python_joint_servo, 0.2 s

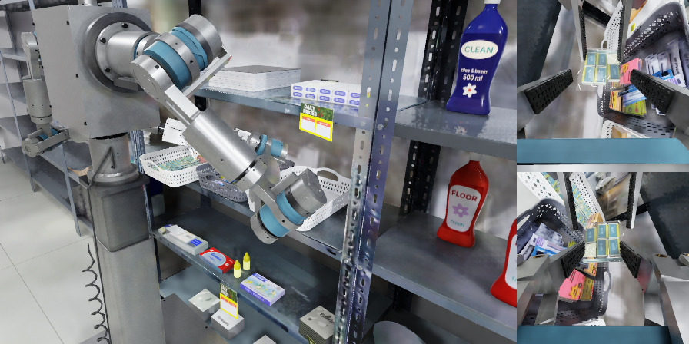R joints 122 -54 -134 -106 72 34 -95, 423 -13 171, 47 82 -32, 44 9 89, 58. L joints 89 76 -27 -114 38 40 23, 418 25 169, 77 -57 -29, -42 -11 -90, 93. Camera -352 -954 551, 65 67 -37, 72 -69 1
right.servo_j([2.124, -0.945, -2.335, -1.844, 1.259, 0.602, -1.664])
right.gripper.move(0.058)
left.servo_j([1.557, 1.325, -0.475, -1.984, 0.664, 0.699, 0.409])
left.gripper.move(0.093)

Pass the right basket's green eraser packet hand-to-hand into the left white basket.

right.gripper.move(0.047)
left.servo_j([1.560, 1.325, -0.477, -1.980, 0.674, 0.692, 0.407])
left.gripper.move(0.053)
